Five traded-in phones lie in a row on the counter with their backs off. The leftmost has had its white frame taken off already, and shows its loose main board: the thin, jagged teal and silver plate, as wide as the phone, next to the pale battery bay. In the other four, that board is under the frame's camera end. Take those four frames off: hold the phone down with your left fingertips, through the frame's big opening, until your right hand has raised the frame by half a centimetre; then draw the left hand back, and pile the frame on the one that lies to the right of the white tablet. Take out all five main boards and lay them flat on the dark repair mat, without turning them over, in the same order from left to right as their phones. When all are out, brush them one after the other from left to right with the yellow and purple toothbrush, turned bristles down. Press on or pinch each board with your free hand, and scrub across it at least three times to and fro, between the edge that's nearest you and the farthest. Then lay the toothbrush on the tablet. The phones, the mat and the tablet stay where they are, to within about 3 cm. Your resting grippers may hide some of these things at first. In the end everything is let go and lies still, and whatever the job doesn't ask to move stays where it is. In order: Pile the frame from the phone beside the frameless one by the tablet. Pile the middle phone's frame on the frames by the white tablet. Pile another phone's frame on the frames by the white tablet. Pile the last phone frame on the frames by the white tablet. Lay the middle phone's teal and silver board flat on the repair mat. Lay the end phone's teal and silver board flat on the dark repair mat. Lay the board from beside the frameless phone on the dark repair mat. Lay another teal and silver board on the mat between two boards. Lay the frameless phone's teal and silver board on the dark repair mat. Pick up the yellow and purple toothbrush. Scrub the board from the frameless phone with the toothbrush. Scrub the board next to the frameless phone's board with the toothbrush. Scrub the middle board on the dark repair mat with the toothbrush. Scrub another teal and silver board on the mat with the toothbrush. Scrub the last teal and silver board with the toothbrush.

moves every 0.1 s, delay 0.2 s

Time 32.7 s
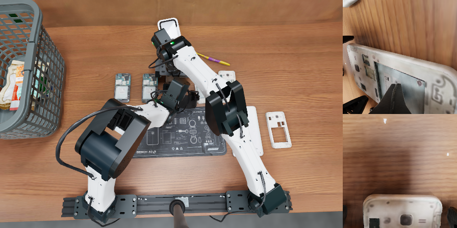C571 R503696360501597526600500498092 L505694342512572568493569428000

R504501498 L500507497
R504501497 L499507497
R503501497 L499507497
R502501497 L500507497
R502501497 L499507497
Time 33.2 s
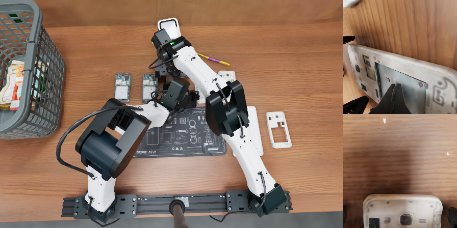C571 R503696360501597526600500498092 L505694342512572568493569428000

R502501497 L499507497
R502501497 L500507497
R502501497 L500507497
R502501497 L499507497
R502501497 L499507497
R502501497 L500507497
R502501497 L499507497
R502501498 L499507498
L499507497
L499507497
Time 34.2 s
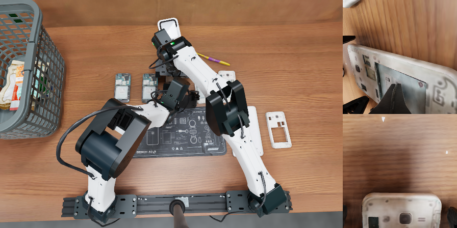C571 R503696360501597526600500497092 L505694342512572568493569428000

L499507497
L499507497
L499507497
L499507497
L499506497
L498506497
